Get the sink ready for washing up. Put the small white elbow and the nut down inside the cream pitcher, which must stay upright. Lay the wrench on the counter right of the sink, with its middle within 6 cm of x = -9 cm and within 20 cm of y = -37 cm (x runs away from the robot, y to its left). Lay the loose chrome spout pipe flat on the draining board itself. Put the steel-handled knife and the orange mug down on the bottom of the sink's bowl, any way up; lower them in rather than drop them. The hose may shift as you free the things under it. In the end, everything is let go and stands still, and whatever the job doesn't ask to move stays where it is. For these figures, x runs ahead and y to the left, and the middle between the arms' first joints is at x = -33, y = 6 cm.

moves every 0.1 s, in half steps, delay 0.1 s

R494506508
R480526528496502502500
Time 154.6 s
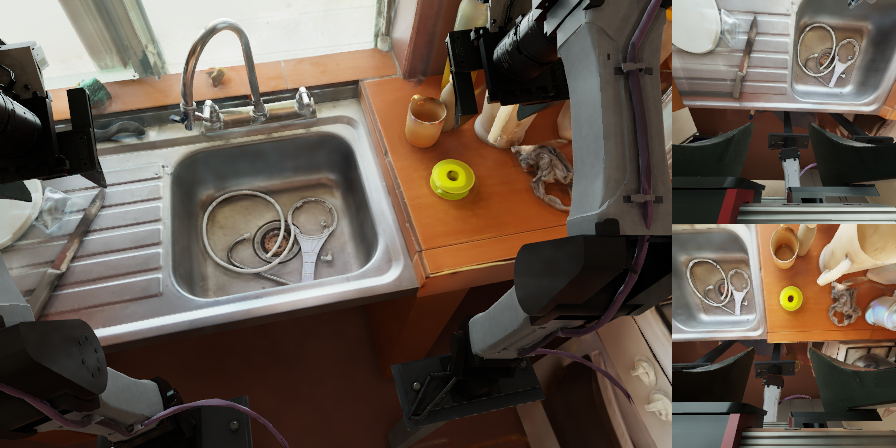C558 R550611362491589545598500518087 L413616332489590543597500523087

R457556557491504506500
R426594583484508508500
R398632592477512508500
R372664586473516507500
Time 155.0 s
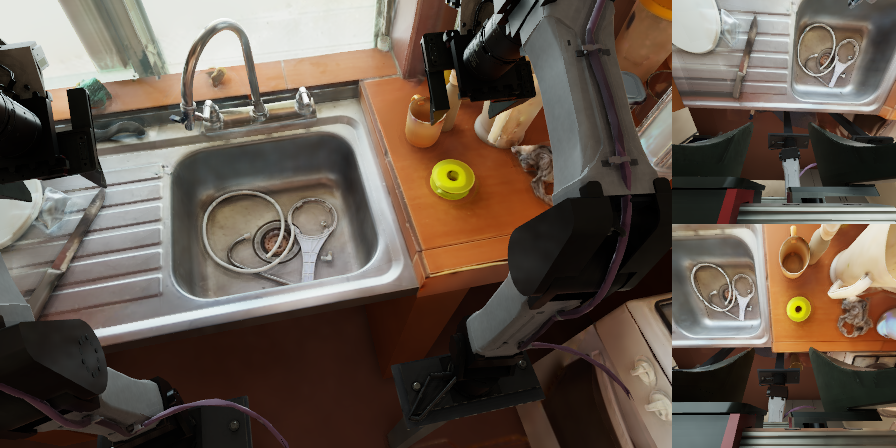C558 R544619371489590543598503519087 L413616332489590543597500523087

R351692568471520506500
R336714537470524503500
R331730502471528499500
R338734468475530494500
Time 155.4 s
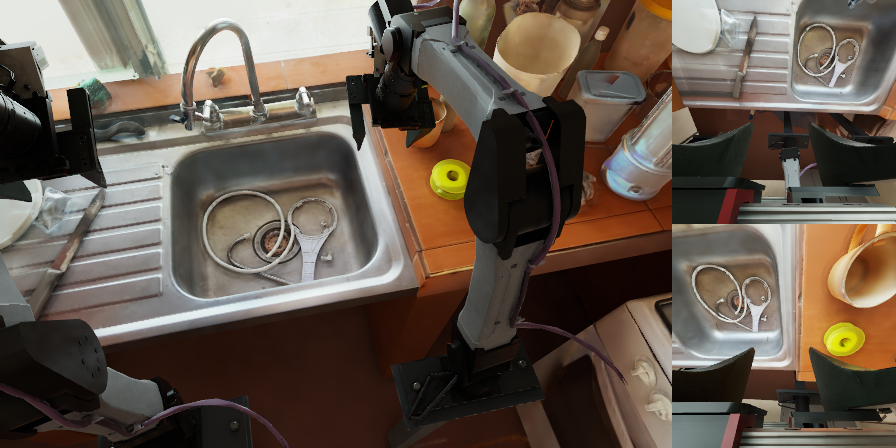C558 R519651385487594530598509515087 L413616332489590543597500523087

R358730438477530491500
R383716416481530489500
R411692407487528488500
R438658411492526487500
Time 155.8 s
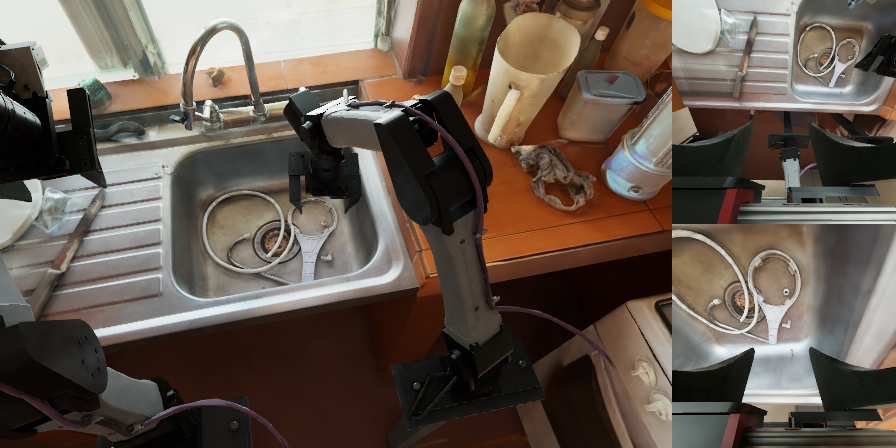C558 R490695374493598517600506506087 L413616332489590543597500523087

R461618428495522489500
R480574456500518493500
R494536484503514495500
R500512500505510496500
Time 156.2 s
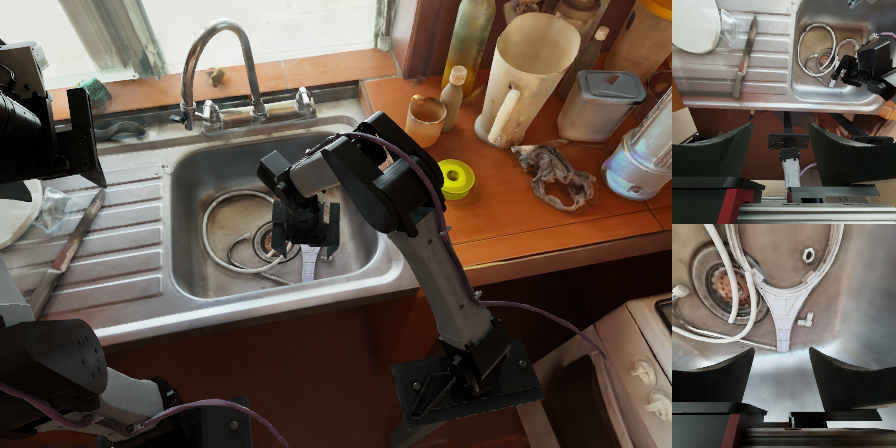C558 R483715361499599512600501498087 L413616332489590543597500523087

R501506506504506498500
R499504504
R499504504
R499504504
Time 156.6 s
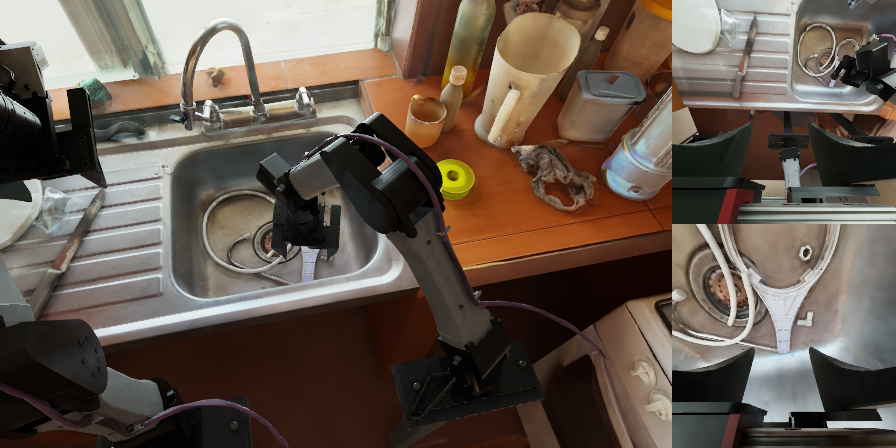C558 R483715361500599513600501495087 L413616332489590543597500523087

R500504503
R499504502
hold
hold
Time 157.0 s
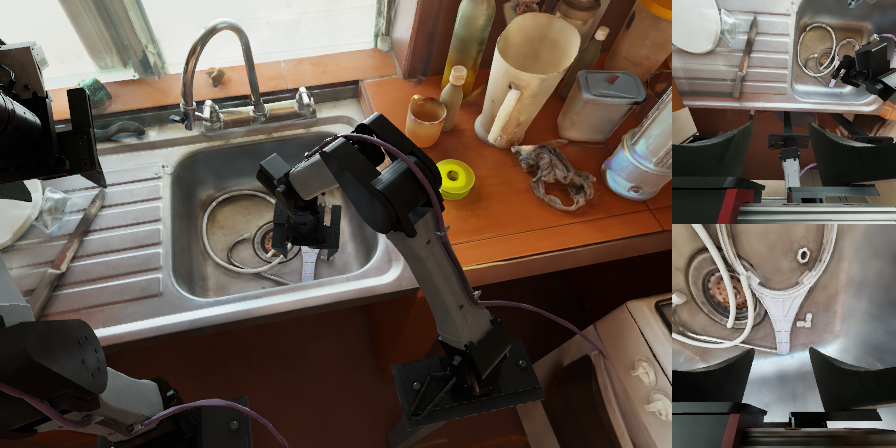C558 R483715362501599514600500494087 L413616332489590543597500523087

hold
hold
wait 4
R502510487500498500472
R505518472500498500472
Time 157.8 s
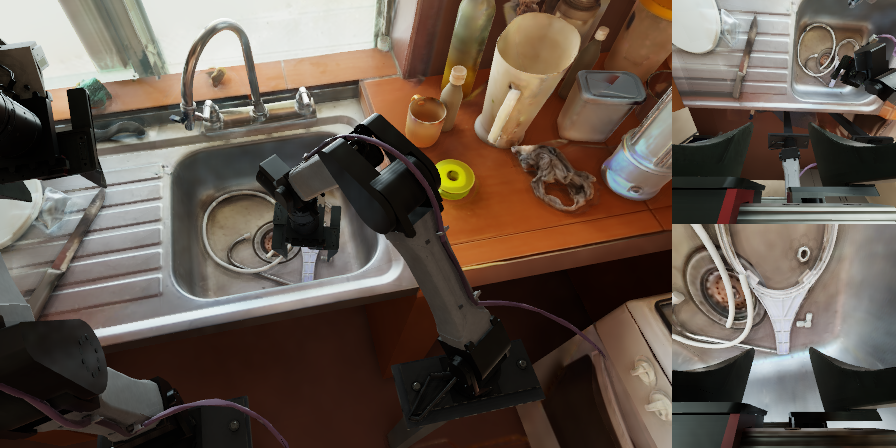C558 R483716362501599514600500494081 L413616332489590543597500523087

R512518467500498497484
R515526472
R510526490
R509530494
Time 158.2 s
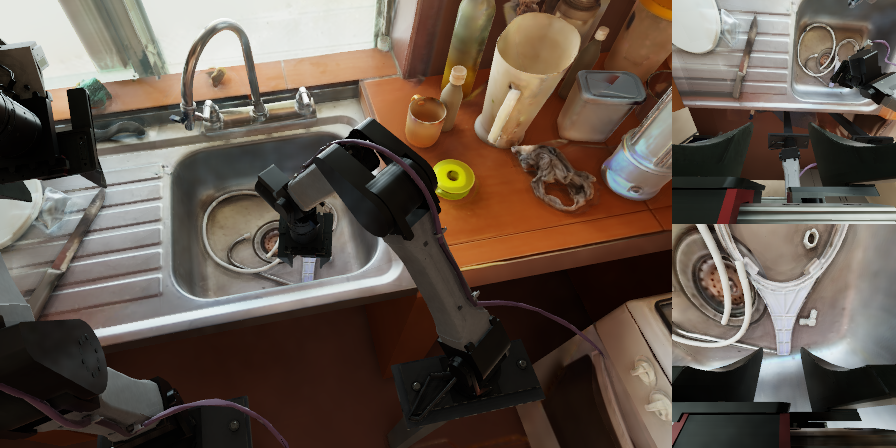C558 R482719359500599516600501496060 L413616332489590543597500523087

R517532487495502497500
R515528489495502497500
R513522489
R511522491
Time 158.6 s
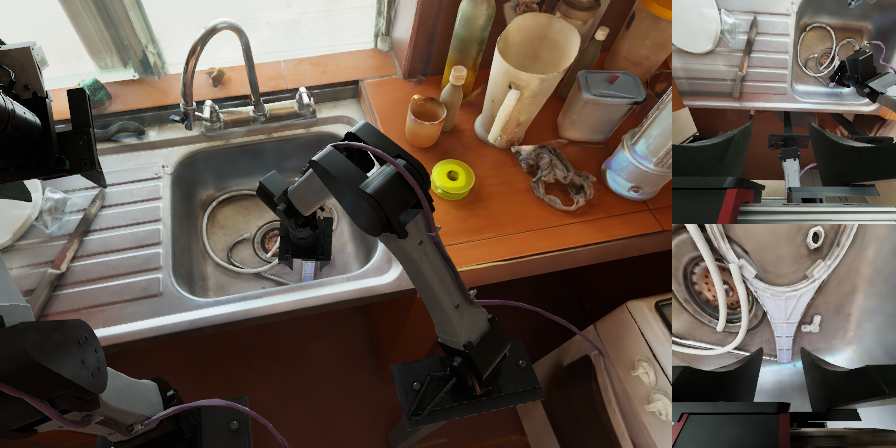C558 R483723359500599516600501496060 L413616332489590543597500523087

R511522491
R511522491
R511516491
R511510491
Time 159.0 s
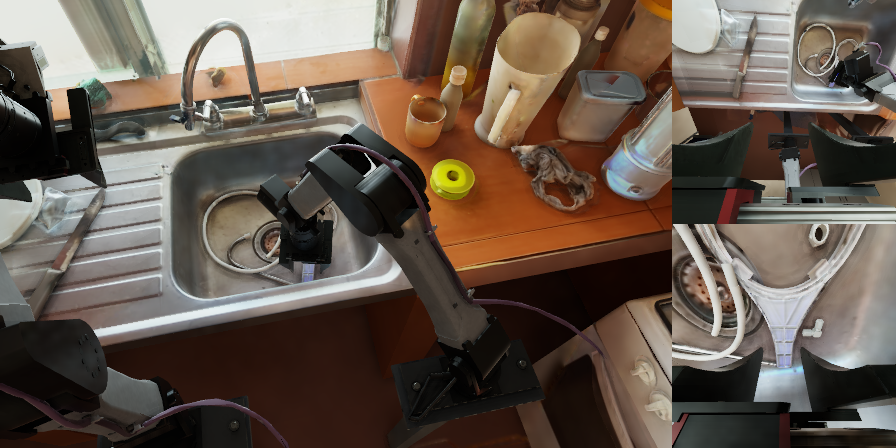C558 R483726359500599516600501495060 L413616332489590543597500523087

R510504493
R509504494
R510504493
R509504494
R509504494
R506502495
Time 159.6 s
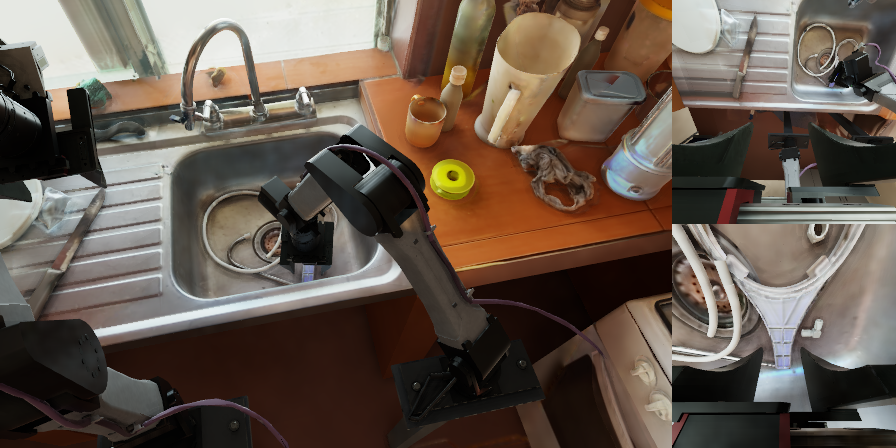C558 R483726358500599515600500495060 L413616332489590543597500523087

R506502495
R506502495
R506502495
R506502495
R505502493
R505502493
R505502493
R506502495
R506502495
R505502493498498499460
R505502493498498499460
R505502496498498499474
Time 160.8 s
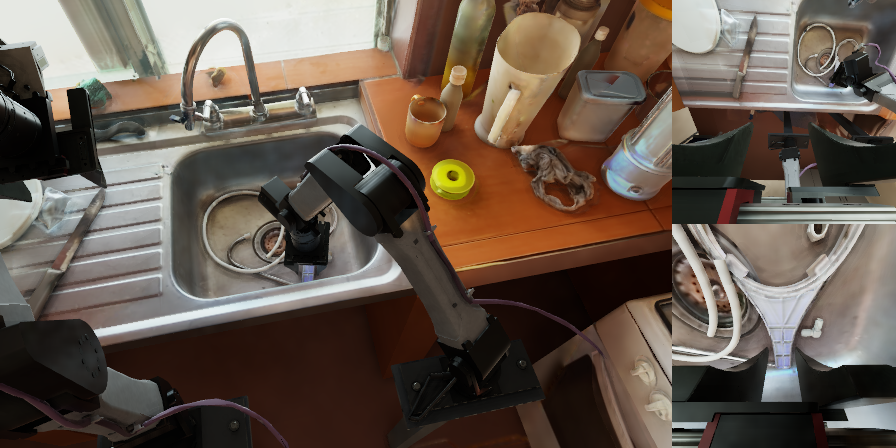C558 R483726358500599515600500495035 L413616332489590543597500523087

R502502497498500499489
R503502495498500499489
R502502497498500499489
R502474497
R502446497
R501402498503500500490
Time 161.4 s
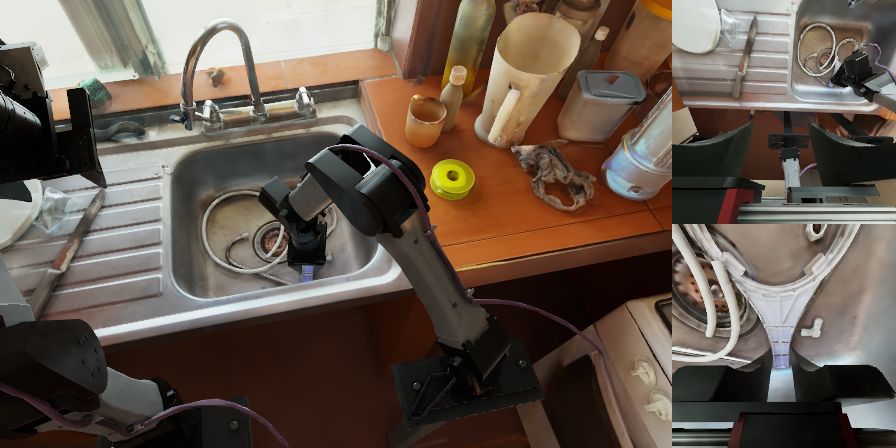C558 R484726357502599514600499495028 L413616332489590543597500523087

R491362509508502503490
R485334524523508506490
R488322531533512506490
R510328520536516501490
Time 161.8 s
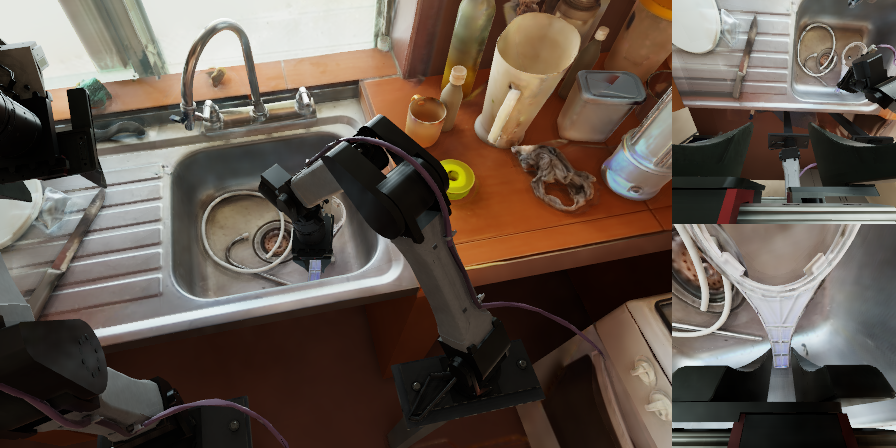C558 R488710354507599511600494494028 L413616332489590543597500523087

R530344507534518497490
R550356502531524498490
R560362501530526499490
R575368502526532501490
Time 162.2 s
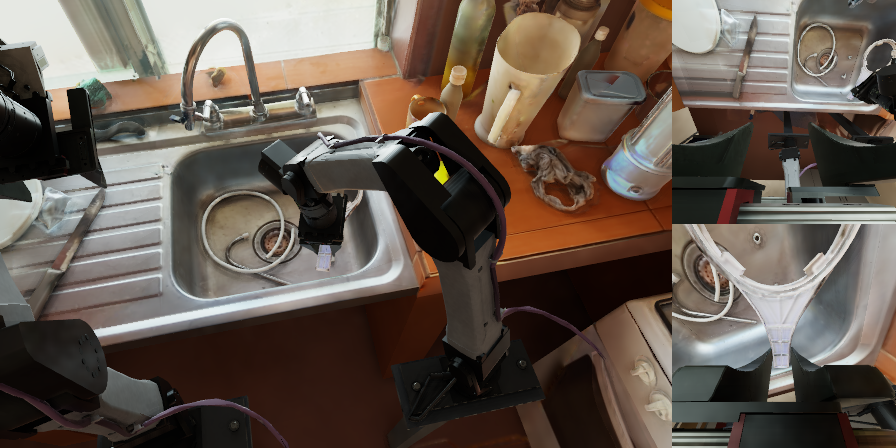C558 R496688351513597521598490485028 L413616332489590543597500523087

R582376502522538503490
R593388507520546507490
R599398507517550507490
R590418508515548510490
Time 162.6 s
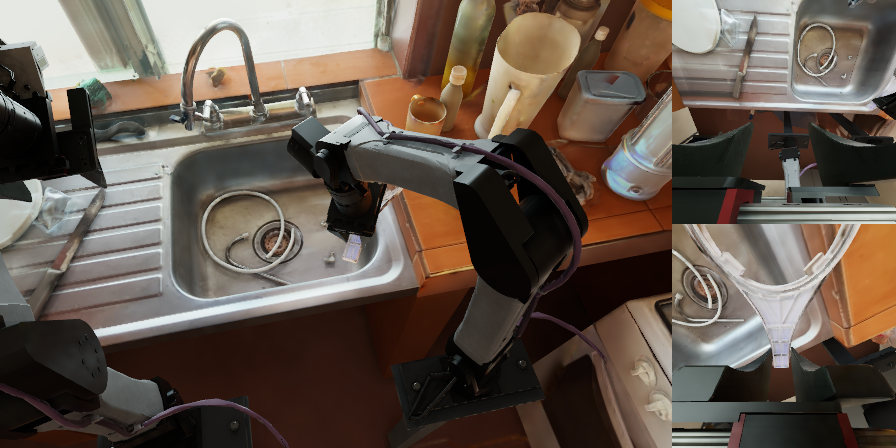C558 R508673348518596522595490470028 L413616332489590543597500523087

R579434507515544510490
R574450503510542510490
R573458498509540509490
R574466496509540511490
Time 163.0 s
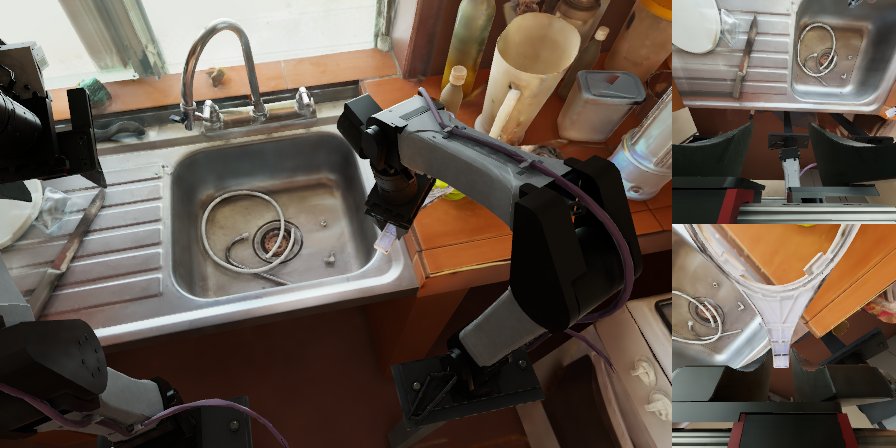C558 R525663347521596519583492445028 L413616332489590543597500523087

R574470496509538511490
R575478495508538513490
R572484495506536512490
R571492497505536513490
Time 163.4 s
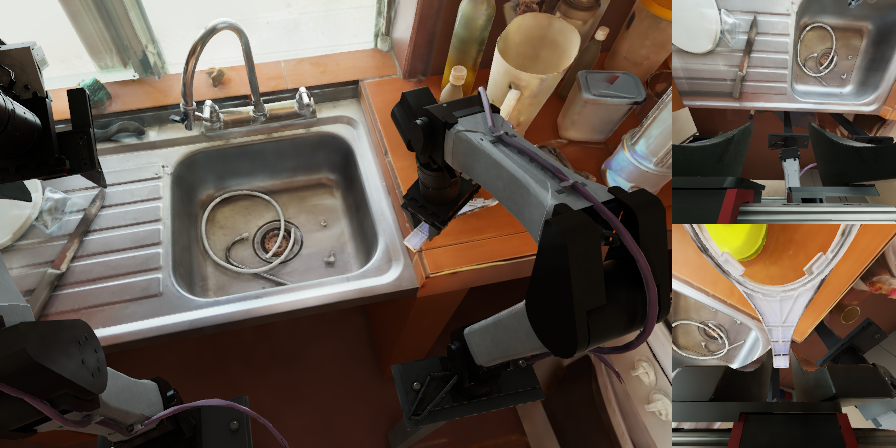C558 R538662346522596515570495429028 L413616332489590543597500523087

R570498501502534514490
R543494501505520511490
R526508509506514512490
R516518512506512512490
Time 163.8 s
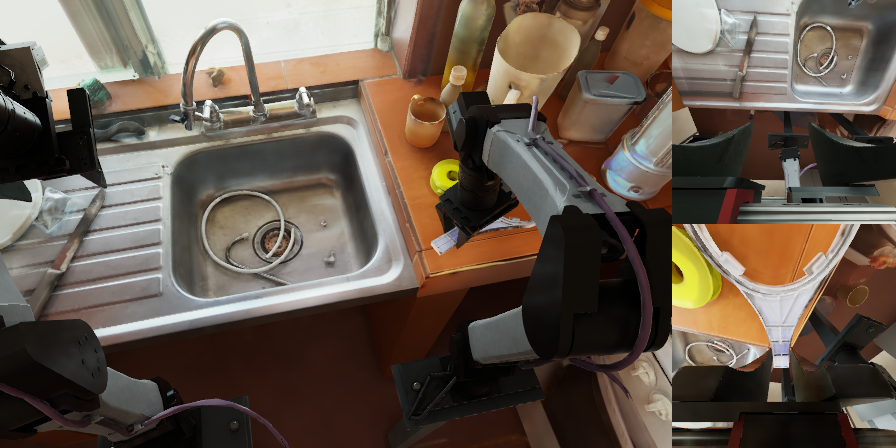C558 R551664344520598507553495415028 L413616332489590543597500523087

R519524508503514512490
R510514507503510510490
R501512508503504507490
R499510512507502505490
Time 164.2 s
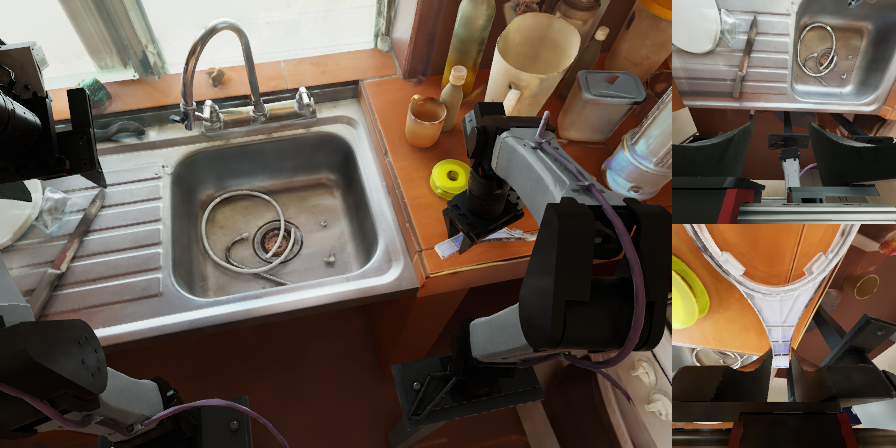C558 R553670344515599505547497412028 L413616332489590543597500523087

R499512512505500503490
R500510510
R501508513506500502490
R502506511506502502490
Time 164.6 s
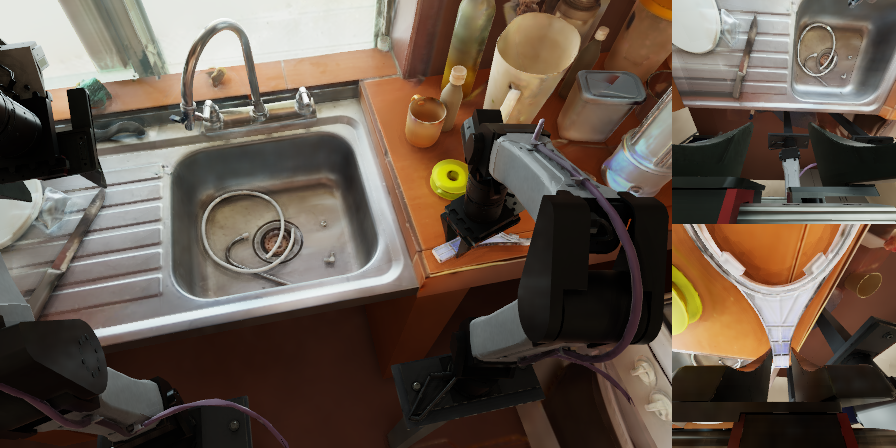C558 R553673344514599504546497411028 L413616332489590543597500523087

R502506511506502502490
R502504511506502502490
R500500510
R501498508
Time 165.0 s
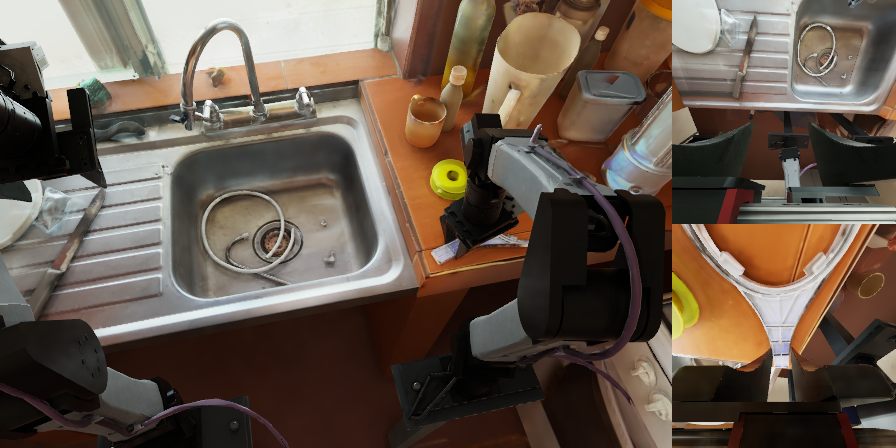C558 R553675344514599505546498411028 L413616332489590543597500523087

R501498508
R501498508
R501498508
R501498508
R501498508
R501498508
R500498507
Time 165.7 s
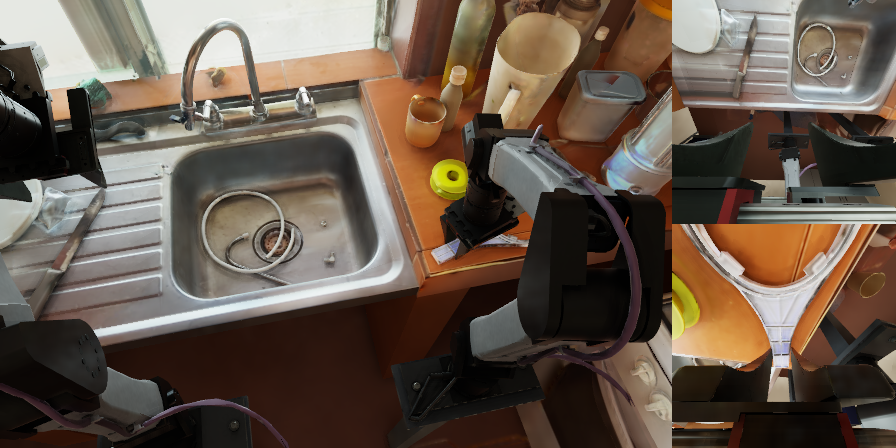C558 R553675344513599505546498411028 L413616332489590543597500523087

R501498506
R501498506
R501498506
R501498506
R501498506
R501498506
R501498506
R501498506
R501498506
R501498506503500500520 L500500500500500500460
R501498506503500500520 L500500500500500500460
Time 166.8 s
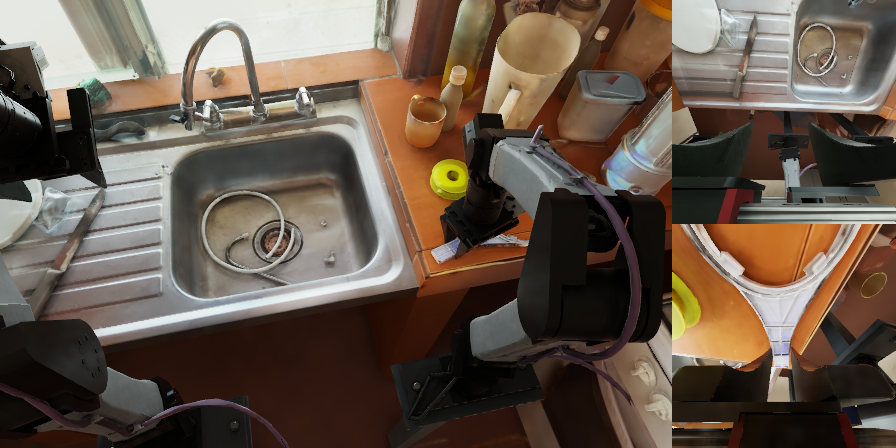C558 R553675344513599505546499411030 L413616332489590543597500523078

R500498503503500500515 L500500500500500500466
L500500500500500500486
L500500500500500500493
hold
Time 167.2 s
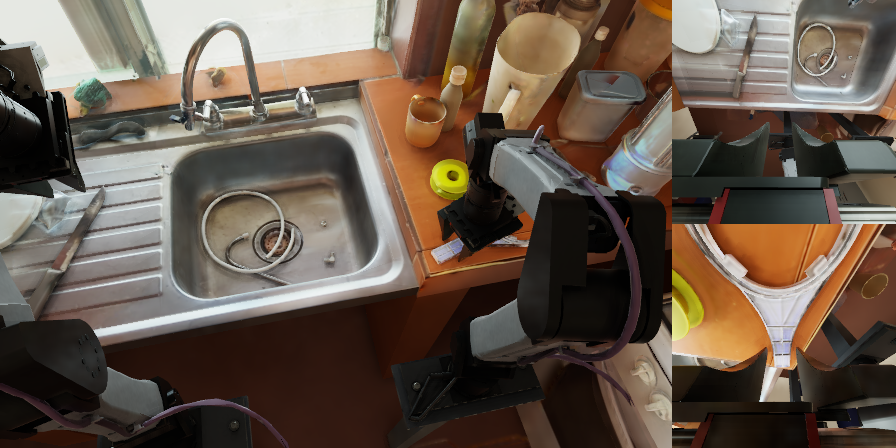C558 R553675345513599506546499411045 L413616332489590543597500523035

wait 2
R499470502
R499444502501498498500
R480426515502488497500
R461414544512480494500
R443434555515474493500
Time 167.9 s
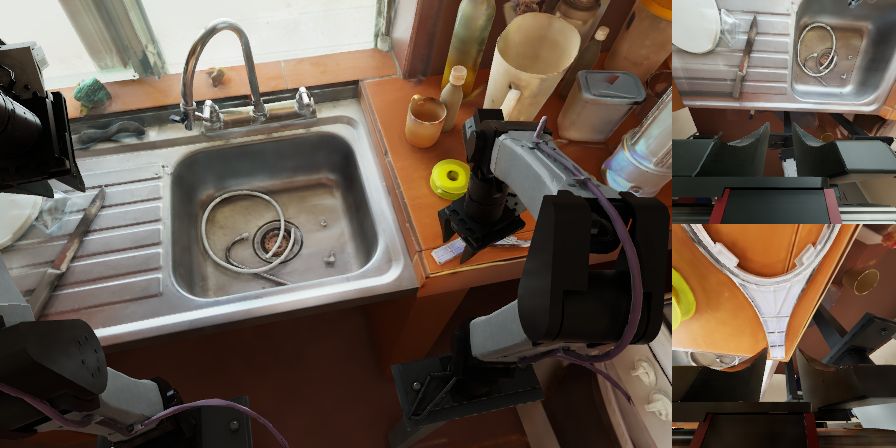C558 R553672342513599501547495412046 L413616332489590543597500523035

R436462552511476491500
R432484547506476492500
R430490546504478491500
R430492550507476490500
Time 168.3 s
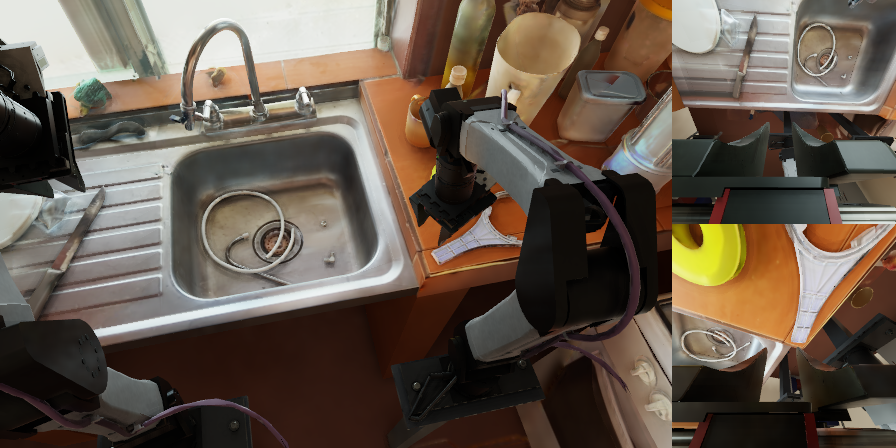C558 R540667349515599507562496422046 L413616332489590543597500523035

R429492555511476491500
R429498558513474492500
R432500557512474494500
R434508558510472493500
